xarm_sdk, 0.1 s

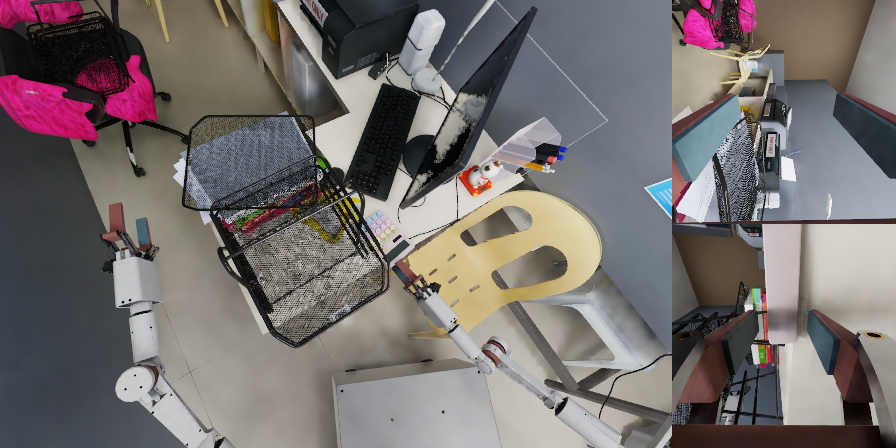R 632 96 16, 84 53 -11, -9 -6 -99, 45. L 764 702 220, 98 21 0, 0 0 100, 78. Base. Head 20 38. Camera 533 355 796, 29 -12 -95, -10 -99 9
right.set_servo_cartesian([632.3, 96.0, 15.8, -96.3, -0.3, -57.6])
right.set_gripper_position(486)
left.set_servo_cartesian([763.7, 702.1, 219.6, 90.0, -0.1, 102.1])
left.set_gripper_position(843)
base.move(0.0, 0.0, 0.0)
head.move(20.1, 38.0)

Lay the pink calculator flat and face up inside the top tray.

right.set_servo_cartesian([633.8, 97.3, 15.2, -96.2, -0.4, -57.6])
right.set_gripper_position(496)
left.set_servo_cartesian([763.6, 702.1, 219.6, 90.0, -0.2, 102.1])
left.set_gripper_position(844)
head.move(20.0, 37.9)
